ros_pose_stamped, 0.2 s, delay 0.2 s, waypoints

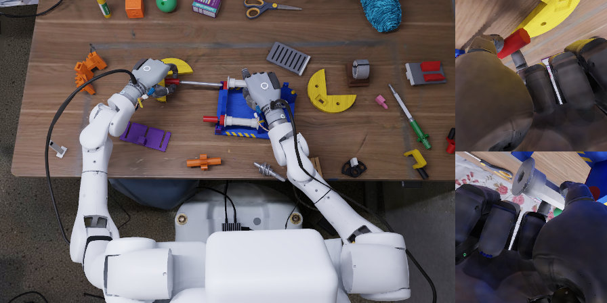R 565 -15 94, 52 16 -84, -86 9 -51, 19, tips -54 -154 228, -53 -180 228, -25 -142 130, -7 -150 124, 12 -154 121. L 590 206 70, 23 -28 -93, 96 -9 26, 15, tips -50 153 224, -51 177 225, -20 146 129, -1 148 123, 18 153 118. Camera -14 54 1279, 29 -1 -96, -2 -100 0
right_pose: {position: {x: 0.5654, y: -0.0150, z: 0.0935}, orientation: {x: -0.664, y: 0.692, z: -0.125, w: 0.254}}
right_gripper: {position: 0.0193}
right_thumb: {thumb_x: -0.0545, thumb_y: -0.1541, thumb_z: 0.2276}
right_index: {index_x: -0.0535, index_y: -0.1803, index_z: 0.2277}
right_middle: {middle_x: -0.0253, middle_y: -0.1419, middle_z: 0.1305}
right_ring: {ring_x: -0.0070, ring_y: -0.1505, ring_z: 0.1236}
right_little: {little_x: 0.0122, little_y: -0.1545, little_z: 0.1209}
left_pose: {position: {x: 0.5901, y: 0.2060, z: 0.0703}, orientation: {x: 0.740, y: 0.648, z: -0.005, w: 0.183}}
left_gripper: {position: 0.0150}
left_thumb: {thumb_x: -0.0497, thumb_y: 0.1531, thumb_z: 0.2239}
left_index: {index_x: -0.0515, index_y: 0.1772, index_z: 0.2253}
left_middle: {middle_x: -0.0204, middle_y: 0.1456, middle_z: 0.1291}
left_ring: {ring_x: -0.0010, ring_y: 0.1485, ring_z: 0.1233}
left_little: {little_x: 0.0181, little_y: 0.1532, little_z: 0.1184}

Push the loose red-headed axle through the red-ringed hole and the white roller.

right_pose: {position: {x: 0.5633, y: -0.0152, z: 0.0817}, orientation: {x: -0.661, y: 0.693, z: -0.116, w: 0.263}}
right_gripper: {position: 0.0000}
right_thumb: {thumb_x: -0.0545, thumb_y: -0.1540, thumb_z: 0.2277}
left_pose: {position: {x: 0.5903, y: 0.2062, z: 0.0706}, orientation: {x: 0.740, y: 0.648, z: -0.005, w: 0.183}}
left_gripper: {position: 0.0000}
left_thumb: {thumb_x: -0.0497, thumb_y: 0.1531, thumb_z: 0.2240}
left_index: {index_x: -0.0515, index_y: 0.1773, index_z: 0.2253}
